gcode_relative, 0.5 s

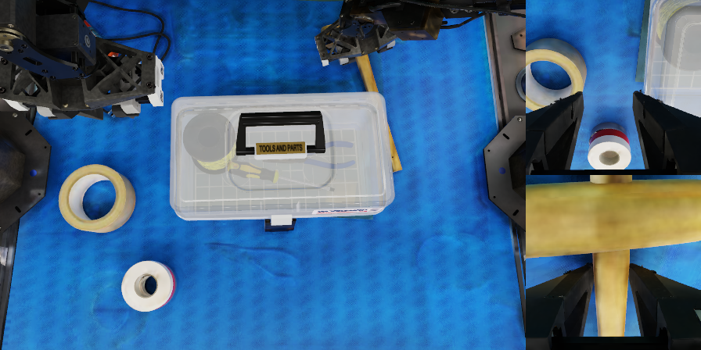R 232 -166 23, 22 -19 -96, 25 -94 24, 22. L 37 191 227, 3 1 -100, 5 -100 -1, 29. Camera -138 10 678, 20 0 -98, 1 -100 0

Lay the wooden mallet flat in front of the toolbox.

T1 G91 G1 X2.7 Y-2.8 Z108.8 A-0.2 B0.2 C0.0 S0.0
T2 G91 G1 X0.0 Y0.0 Z0.0 A0.0 B0.0 C0.0 S29.9
